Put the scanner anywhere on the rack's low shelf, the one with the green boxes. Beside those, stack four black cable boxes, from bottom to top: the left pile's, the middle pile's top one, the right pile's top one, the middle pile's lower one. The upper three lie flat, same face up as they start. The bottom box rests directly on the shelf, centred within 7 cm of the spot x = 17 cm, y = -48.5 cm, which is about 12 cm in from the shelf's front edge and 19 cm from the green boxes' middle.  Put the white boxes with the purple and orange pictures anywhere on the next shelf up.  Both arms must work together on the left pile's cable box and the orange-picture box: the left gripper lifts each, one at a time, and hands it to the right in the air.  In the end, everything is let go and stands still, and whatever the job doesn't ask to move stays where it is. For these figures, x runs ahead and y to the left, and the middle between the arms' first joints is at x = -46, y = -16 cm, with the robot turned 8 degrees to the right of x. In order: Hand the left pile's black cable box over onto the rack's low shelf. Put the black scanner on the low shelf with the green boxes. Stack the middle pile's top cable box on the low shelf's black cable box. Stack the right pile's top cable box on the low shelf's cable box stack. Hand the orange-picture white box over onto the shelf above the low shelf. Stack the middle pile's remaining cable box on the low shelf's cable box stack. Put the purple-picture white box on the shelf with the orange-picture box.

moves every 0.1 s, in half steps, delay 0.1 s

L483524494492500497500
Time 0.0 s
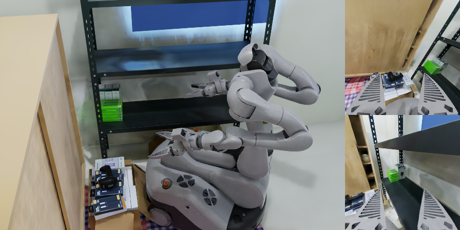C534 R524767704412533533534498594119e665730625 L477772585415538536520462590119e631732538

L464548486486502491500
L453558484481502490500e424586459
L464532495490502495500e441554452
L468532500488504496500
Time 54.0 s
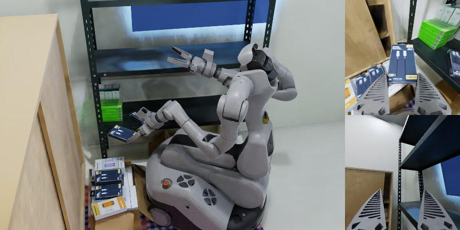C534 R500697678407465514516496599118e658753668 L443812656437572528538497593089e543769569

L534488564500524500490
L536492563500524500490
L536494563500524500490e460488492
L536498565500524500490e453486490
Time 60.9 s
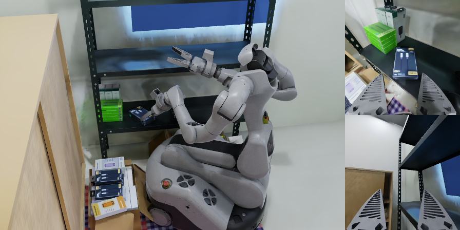C534 R500697678407465514516496599118e658753668 L461809699450573546565497576110e521756581

L472510429501484502500e539534468
L485506456500490500500e535524484
L490510459500492500500
L480504448503488501500
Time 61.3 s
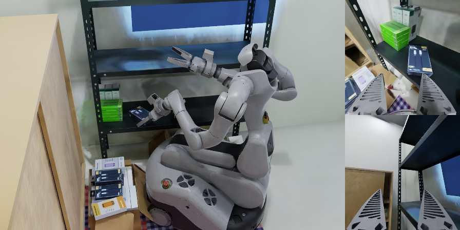C534 R500697678407465514516496599118e658753668 L457810689446573542559497581110e526761575

L466504430501484504500
L478504455501490502500e532518488
L478504455501488502500e536518492
L481506447502486499500
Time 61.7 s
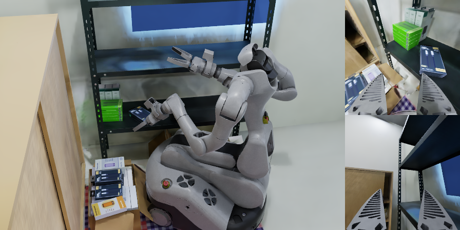C534 R500697678407465514516496599118e658753668 L452810678441571538552497586110e531764570

L472506434501484502500
L478504455499490503500
L478504455501490502500e527512492
L468504440501486502500e535514491
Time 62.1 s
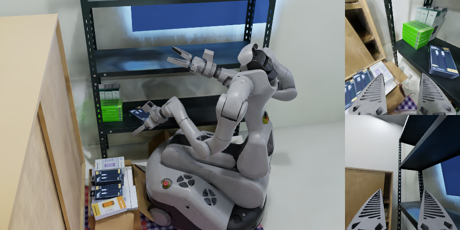C534 R500697678407465514516496599118e658753668 L446811667437570533544497590110e536767567

L475510437501484502500
L476516439500482500500
L467520433502480499500
L468520440502480499500
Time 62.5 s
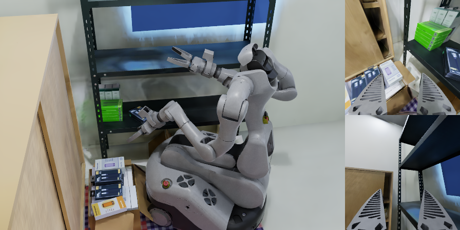C534 R500697678407465514516496599118e658753668 L441813655434570526533496594110e541769565

L471528443499480498500e528506512
L472538438499478496500e530506521
L483538455502480493500
L481542458500478494496
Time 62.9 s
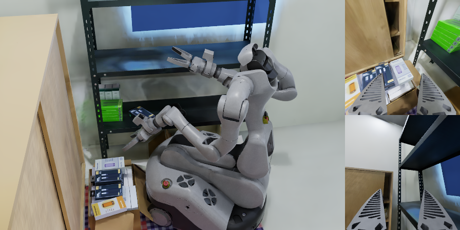C534 R500697678407465514516496599118e658753668 L435819643432571516519496598110e545770566

L475548454499476492500
L475546458499478492500
L474546461499476492500
L474550461499474492500e495492536
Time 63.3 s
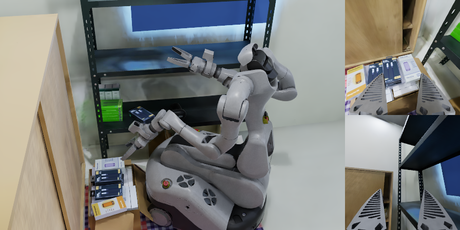C534 R500697678407465514516496599118e658753668 L431829634435576505503496600106e545769570

L475550463499476492500e490490536
L479548474502480493494
L478544476500484496494
L480538478499486496500
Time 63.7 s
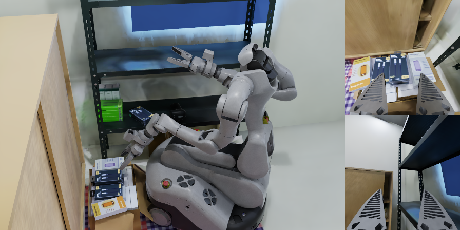C534 R500697678407465514516496599118e658753668 L427840626439579495488497599100e542767575

L485528482499488496500
L486522492499494498500
L488520496
L490520495
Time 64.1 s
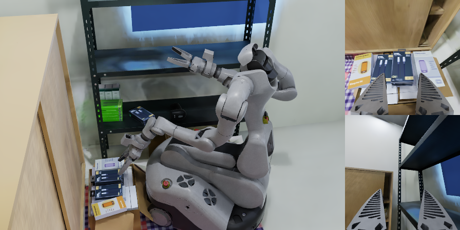C534 R500697678407465514516496599118e658753668 L425845625441580492483497598100e539766576

L489516494
L490512495
L492510495
L492510495500498500500
